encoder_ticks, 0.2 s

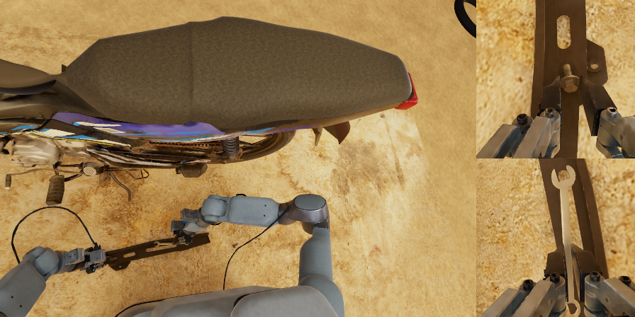R joints -4 62 -84 83 52 -31 -28, 257 9 81, -30 38 -88, 94 -5 -34, 8. L joints 54 -29 33 -74 -19 -18 40, 220 254 40, 0 -66 -75, -98 -13 12, 18. Camera 156 205 1407, 32 -35 -88, -12 -94 33
2001,2759,1097,2992,2645,1699,1733,8,2664,1718,2427,1210,1828,1847,2503,18

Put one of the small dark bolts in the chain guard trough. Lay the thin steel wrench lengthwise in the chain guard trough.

2011,2824,1051,2927,2616,1754,1682,0,2663,1711,2430,1226,1831,1844,2505,0
